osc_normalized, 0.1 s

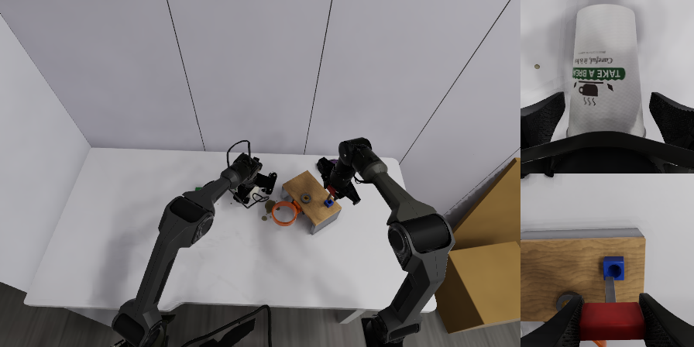R 369 -211 168, 7 2 -100, -85 -52 -7, 40. L 474 47 40, 31 0 -95, 89 -36 29, 99. Camera -116 30 977, 56 -2 -83, -2 -100 1

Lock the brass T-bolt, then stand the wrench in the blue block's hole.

[0.003, -0.010, -0.008, 0.000, 0.000, 0.000, 0.32, 0.000, 0.000, 0.000, 0.000, 0.000, 0.000, -1.00]
